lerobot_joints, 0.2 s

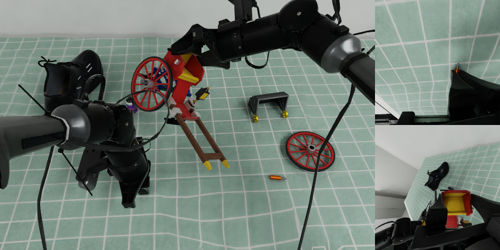R joints 20 125 -120 56 52 -17, 499 42 207, 32 80 -51, 43 -60 -67, 72. L joints -24 107 -62 -10 45 -105, 304 140 14, 0 -14 -99, 100 -3 0, 8. Camera 12 52 577, 63 -1 -77, -1 -100 1
{"right_j1.pos": 19.7, "right_j2.pos": 125.0, "right_j3.pos": -120.3, "right_j4.pos": 55.5, "right_j5.pos": 52.3, "right_j6.pos": -17.3, "right_grip.pos": 72, "left_j1.pos": -24.2, "left_j2.pos": 106.5, "left_j3.pos": -62.3, "left_j4.pos": -10.4, "left_j5.pos": 44.5, "left_j6.pos": -105.1, "left_grip.pos": 8}

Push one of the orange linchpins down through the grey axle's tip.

{"right_j1.pos": 19.7, "right_j2.pos": 125.0, "right_j3.pos": -120.3, "right_j4.pos": 55.5, "right_j5.pos": 52.3, "right_j6.pos": -17.3, "right_grip.pos": 32, "left_j1.pos": -23.5, "left_j2.pos": 103.5, "left_j3.pos": -64.2, "left_j4.pos": -10.7, "left_j5.pos": 48.4, "left_j6.pos": -105.4, "left_grip.pos": 0}
